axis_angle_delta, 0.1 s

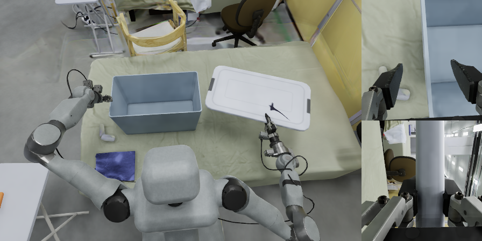R 444 -555 380, 100 4 -2, 2 -1 100, 22. L 651 383 375, 43 -9 -90, -3 -100 8, 58. Camera -127 -26 1530, 46 -3 -89, -9 -100 -2

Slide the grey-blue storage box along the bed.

right position: -0.7 -6.3 0.8; rotation: -0.23 -0.40 -0.89 2.2; gripper: 0.0
left position: -0.2 0.1 -0.2; rotation: -0.38 0.82 -0.43 0.2; gripper: 5.7
